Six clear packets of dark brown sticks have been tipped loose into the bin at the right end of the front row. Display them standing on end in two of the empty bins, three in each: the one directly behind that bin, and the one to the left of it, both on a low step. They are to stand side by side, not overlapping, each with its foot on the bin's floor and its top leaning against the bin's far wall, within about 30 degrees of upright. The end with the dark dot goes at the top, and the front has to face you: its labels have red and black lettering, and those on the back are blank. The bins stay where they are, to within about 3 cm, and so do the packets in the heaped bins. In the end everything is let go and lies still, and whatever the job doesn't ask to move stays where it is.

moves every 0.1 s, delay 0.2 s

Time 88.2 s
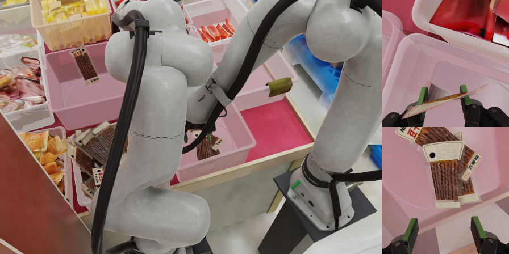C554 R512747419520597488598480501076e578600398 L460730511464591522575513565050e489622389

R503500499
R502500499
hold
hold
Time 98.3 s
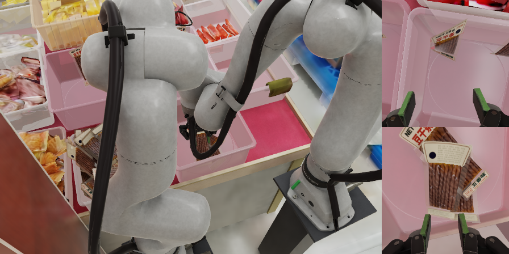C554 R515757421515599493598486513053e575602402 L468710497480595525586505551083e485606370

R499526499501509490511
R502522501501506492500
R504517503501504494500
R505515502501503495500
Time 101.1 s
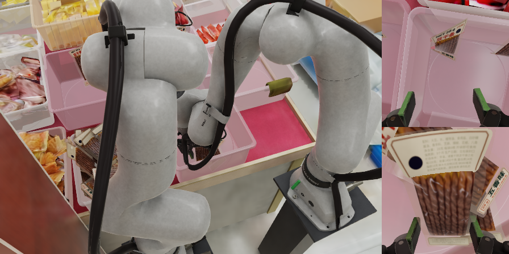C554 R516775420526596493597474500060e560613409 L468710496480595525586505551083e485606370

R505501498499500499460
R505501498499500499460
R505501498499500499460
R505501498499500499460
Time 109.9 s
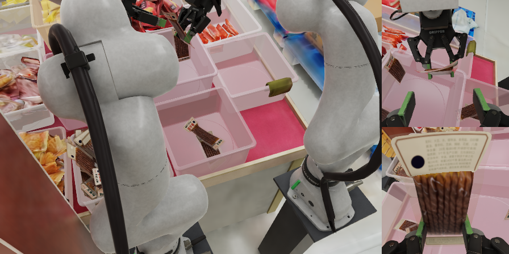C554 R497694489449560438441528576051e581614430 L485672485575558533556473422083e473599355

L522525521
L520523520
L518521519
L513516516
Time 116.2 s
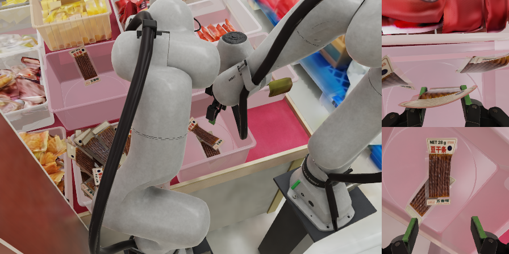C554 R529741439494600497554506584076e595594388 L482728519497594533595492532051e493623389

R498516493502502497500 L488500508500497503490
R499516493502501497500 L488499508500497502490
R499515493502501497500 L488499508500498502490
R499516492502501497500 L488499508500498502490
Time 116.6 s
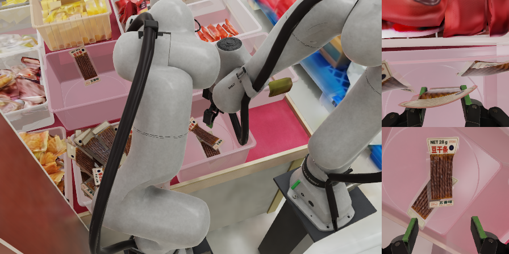C554 R527743437496600500557503582076e593594389 L482729520496594533594493532051e493625390

R499515493502501498500 L488499508500498502490
R500513494 L488498507500498502490
R502512496 L488497505500497502490
R503510497 L488496505500497502490
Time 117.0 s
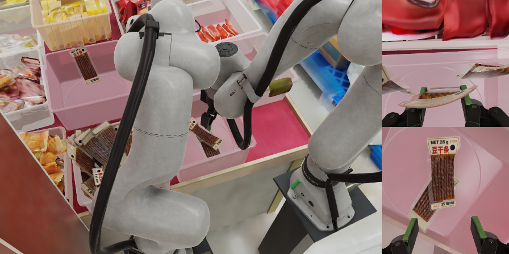C554 R526744436497600502560500580076e592595390 L482731521495594533594493532051e493626391

R504510498 L488496504
R504509498 L490496503
R504509498 L493498501
R503508498 L496500500
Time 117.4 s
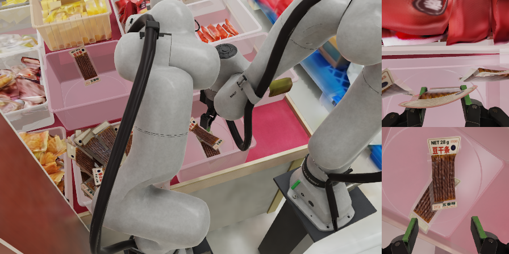C554 R526745435497600502560500580076e591595391 L479730522493594534594494534051e493626391

R502506499
R501503500 L501501498
L502500499
hold
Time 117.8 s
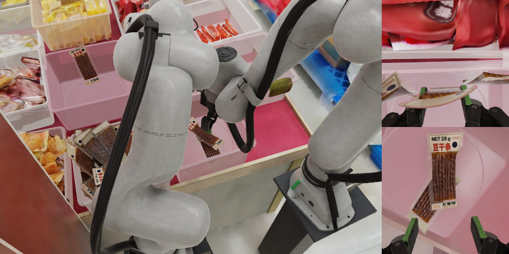C554 R527747435498600502558500581076e590595392 L478730522493594534594495535051e493626391

R500499502
R500499502
R500499502
hold
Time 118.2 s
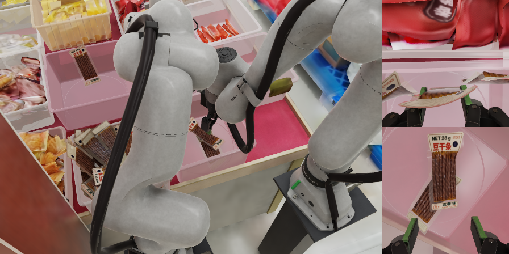C554 R527747435498600502558500581076e590595392 L478730522493594533594495535051e493627391

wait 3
R500504501499500501500 L501501500
R500509501498500502500 L500501501
R500523501496500504500 L499503503
R501536501494500507500 L498504506500501499490
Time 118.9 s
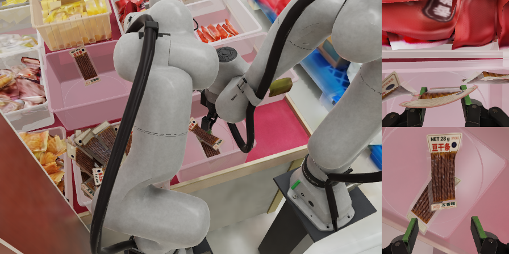C554 R526747435497600502559500581076e589596393 L478730522493594533594495534051e493627392

R502547500493500508500 L497506508
R503550500493499507500 L496507509
R502544500494499505500 L496506508
R499538500496499504500 L497506507
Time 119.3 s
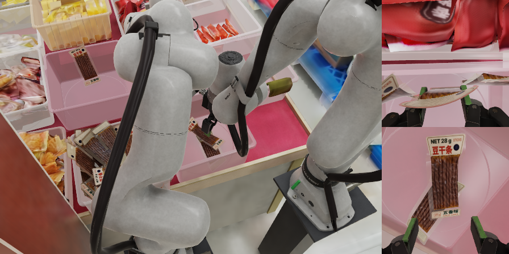C554 R527758435489599497559509580076e583600403 L478731524493594533594495535051e492628392

R496531501497499503500 L498505506
R495527500498499503500 L499504506
R496522500 L499503505
R497519500 L499502504
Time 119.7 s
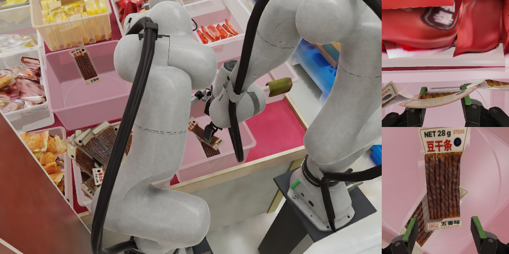C554 R527766435487599494558513580076e579604412 L478732525493594533594495535051e492629394

R499516501 L499502503
R499515501 L499502503
R500514501 L499502502
R501512501 L499501502
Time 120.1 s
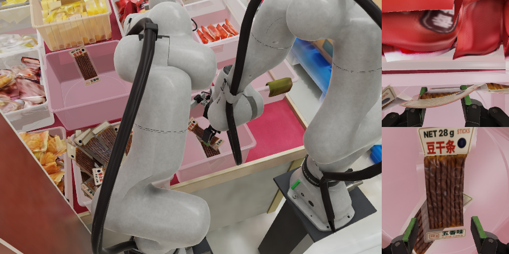C554 R525770435485599493558514580076e576608418 L477733525493594533594495535051e492630394

R501512502
R502511502
R502509502
R503508502
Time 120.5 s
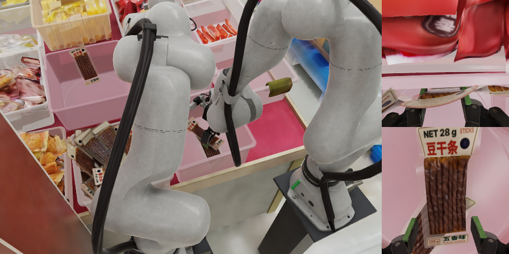C554 R525772435485599493558515580076e575610420 L477733526493594533594495534051e491631394

R504506503
R504505503
R504505503
R504504503
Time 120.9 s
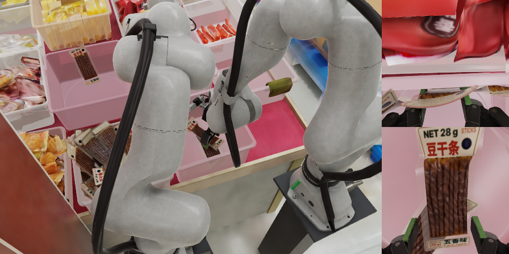C554 R524773434485599493559515580076e575611421 L477733526494594533594494534051e491631394

R504504503
R502503501
hold
hold
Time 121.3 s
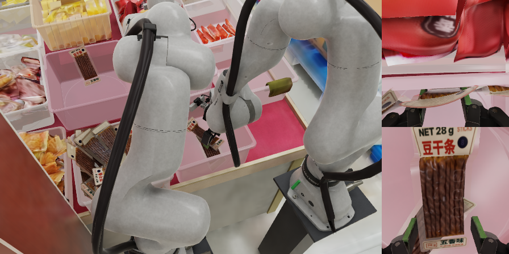C554 R526774435485599493558514580076e574611421 L477733526494594533594494534051e491631394

hold
hold
hold
hold
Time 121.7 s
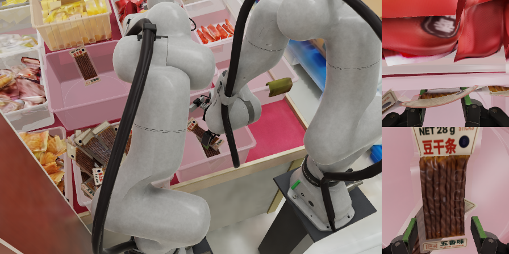C554 R525774435486599493558514580076e573611421 L477733526494594533594494534051e491631394

R500499501500500500460 L501501499500500500516
R500499501500500500460 L501501499500500500516
R500499500499500500460 L501501499500500500516
R501499500499500500460 L500500498500500500510
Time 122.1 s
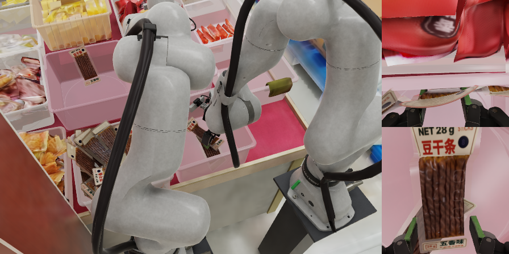C554 R525774435485599493558514580058e573611421 L477733526494594533594494534061e491631395

R502500499499500500460 L500497496
R502500499499500500460 L500495493
R502495499499500499460 L503490484
R503490499500500499460 L506485476
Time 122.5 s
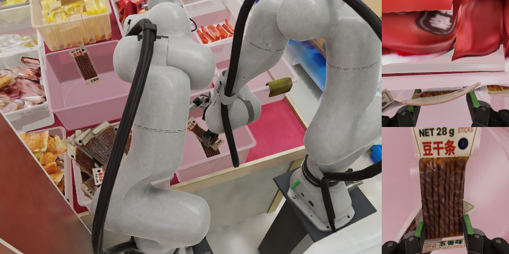C554 R525774436485599494558514580053e574611421 L478734526495594533594494534067e492630394

R504476500500500498490 L509472464500500501517
R505462500500500497490 L510461455500499501517
R506454500501500496490 L506458456500498500513
R506451499502501496490 L501460458499497500500
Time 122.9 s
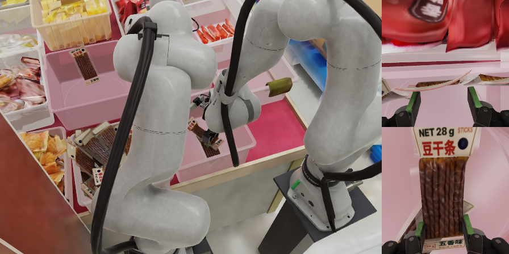C554 R525771436486599493557514581053e576608416 L482728521496594533594493532082e492625390

R507452496502501496490 L497465461498496500500
R508454495502501497490 L495470463496495500500
R510456495502501497490 L495475466494494498500
R511458496502501496490 L494477468493493497500
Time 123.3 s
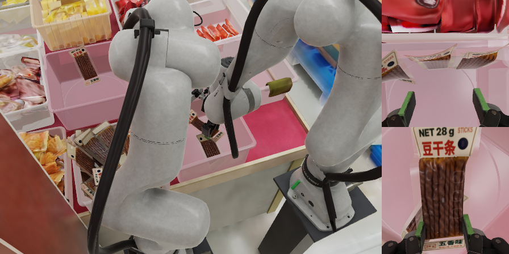C554 R525759437488599494558512581053e581601406 L483718515497594533594491534083e492617383

R511459497502501496490 L493478471493492497500
R511459497502501496490 L492479473492491496500
R508454496503501496490 L491478473491489495500
R506449496503500496490 L490475474489487493500
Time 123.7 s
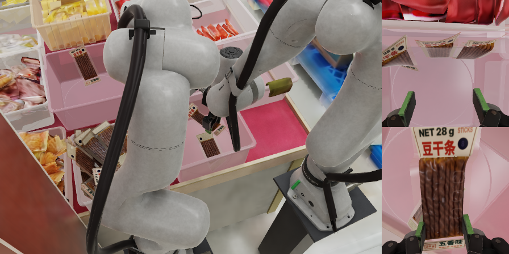C554 R525751437490599494558510581053e587597396 L483712510499596528592489539083e491613379

R504450495503500496490 L490475478490487493500
R500448494504501497490 L490475481490487493500
R495448494504501498490 L490476483489487494500
R491448494504501498490 L491477483489486494500
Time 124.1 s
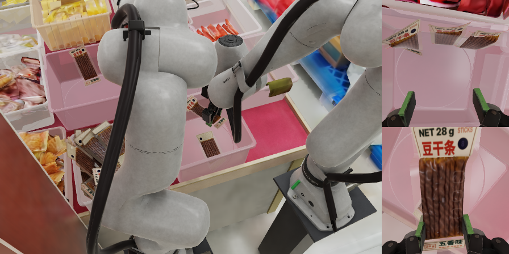C554 R524736437492600496557508582053e596594384 L481705504505598518585487550083e489611377

R487448495504501499490 L490476484489486494500
R484449497505501499490 L490476485488486494500
R483452498505500499490 L490477486488487495500
R481457506507501500490 L489477487488486496500
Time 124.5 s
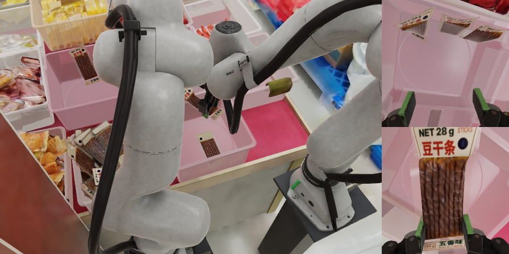C554 R519722436490599499557507582053e603593376 L480699500510599508578487561083e488611377

R479462515508501501490 L489478488488486496500
R481470517508501501490 L489482490489487497500
R481478525509502502490 L489484491489487497500
R481484533510502502490 L489485492489488498500
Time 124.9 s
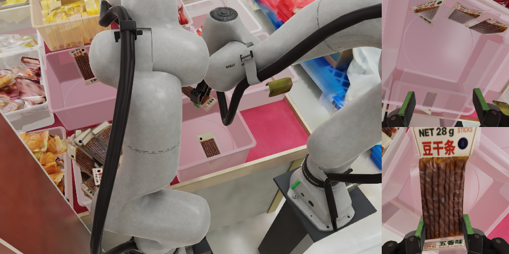C554 R512713439486599505556504583053e605593373 L479693496515599500572489569083e486612378

R478487541512502504490 L489484492489488498500
R482493533509502503490 L490488495491490499500
R480496535509502503490 L490488496492490500500
R477496538510502504490 L490488495491490500500
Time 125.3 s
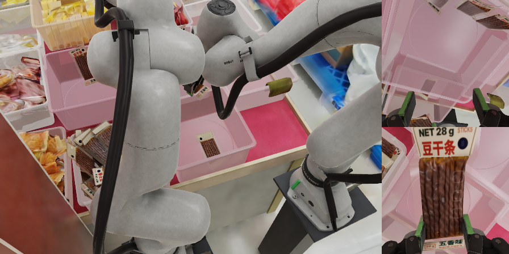C554 R507708448481597515556498583053e603593375 L478688493520598492565493576083e484614381

R473494543512502505490 L490487493490490500500
R478495535509502504490 L490489495492491500500
R476495535509502504490 L490490496493491501500
R474494538510501505490 L490490496493492501500
